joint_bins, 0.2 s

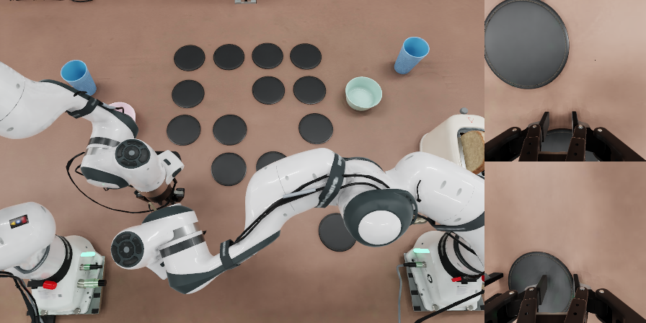R joints 65 74 48 -56 -61 109 -157, 62 247 15, 19 -1 -98, -98 4 -19, 42. L joints 24 22 -64 -163 63 159 -98, 176 262 11, -3 0 -100, -2 -100 0, 36. Camera -90 17 1032, 36 1 -93, -1 -100 -2

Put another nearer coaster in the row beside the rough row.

130 129 128 131 129 126 130 122 132 126 122 127 125 128 130 103
